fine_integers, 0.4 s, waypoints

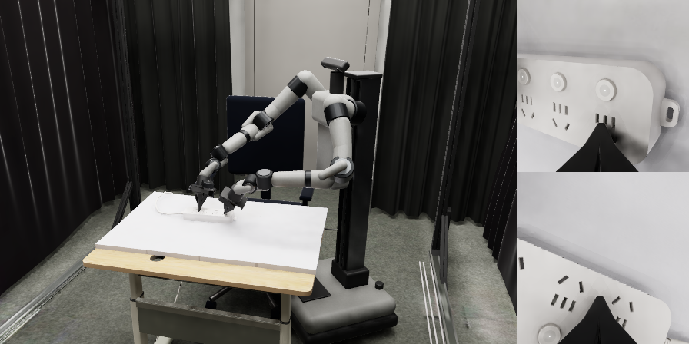R 606 45 43, 29 47 -83, 96 -10 28, 0. L 513 104 42, 30 -43 -85, -77 41 -48, 0. Camera 934 1713 816, -31 -89 -34, -94 33 0
60621,4535,4265,-20617,-20143,-8433,0,51291,10421,4181,-14488,25969,-8437,0

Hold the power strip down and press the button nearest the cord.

60074,4265,3423,-20536,-20265,-8075,0,51369,10390,4292,-14188,25866,-8539,0
